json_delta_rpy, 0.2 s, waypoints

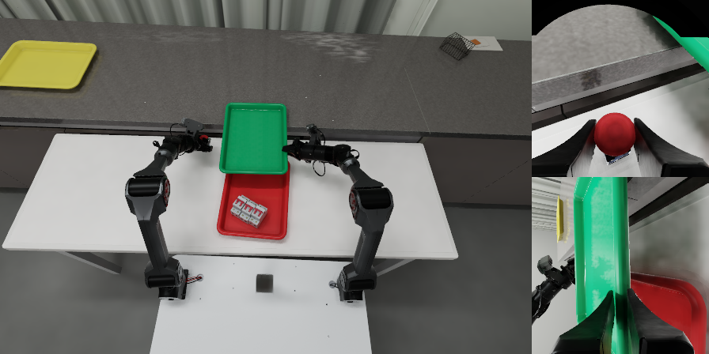R 470 -84 119, 38 81 -44, 0 -48 -88, 11. L 547 250 70, 71 -28 -65, -37 -93 -1, 37. Camera -140 9 1001, 48 -1 -87, 1 -100 2

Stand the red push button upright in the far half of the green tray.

{"right": {"position": {"x": 0.6, "y": -2.2, "z": -0.2}, "rotation": {"roll": -0.1, "pitch": 0.1, "yaw": -0.2}, "grip": 0.00}, "left": {"position": {"x": -0.7, "y": -0.7, "z": 6.2}, "grip": 0.00}}
